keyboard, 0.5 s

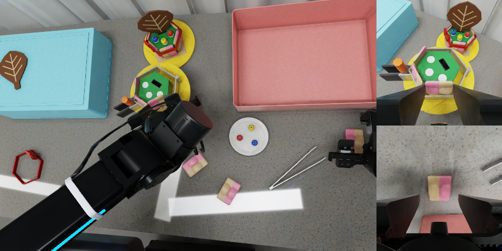R 258 686 34, 2 94 34, -100 0 7, 59. L -182 541 126, -30 72 63, 90 0 43, 38. Camera 726, -20 97 14, 98 21 0

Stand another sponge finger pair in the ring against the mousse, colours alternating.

L> f13 w1 x38
